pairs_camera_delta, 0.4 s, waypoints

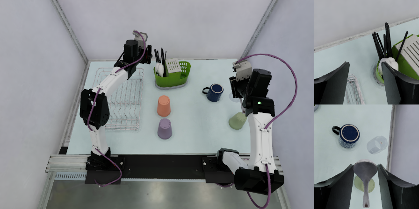R 383 -85 813, 7 -49 87, 93 -29 -23, 39. L -62 -287 983, 36 -62 70, 93 29 -23, 56. Camera 960, -2 -50 -86

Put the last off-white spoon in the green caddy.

R: position x=-100 y=-106 z=-41 rotation rx=+30.5 ry=-17.4 rz=+5.9 grip=-39 | L: position x=-75 y=-5 z=+38 rotation rx=-0.5 ry=-3.6 rz=-4.2 grip=+1
